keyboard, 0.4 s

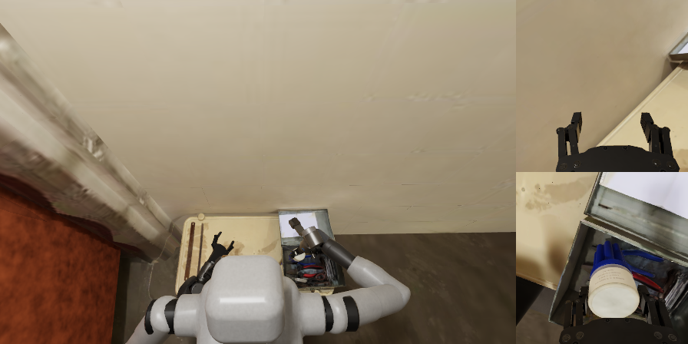R 186 1278 281, -9 100 -1, 91 8 41, 61. L -163 1258 349, 44 9 89, 74 52 -42, 72. Camera 1447, -1 87 50, 100 1 0

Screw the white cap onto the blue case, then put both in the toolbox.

R> a2 f5 q1 l1 x40
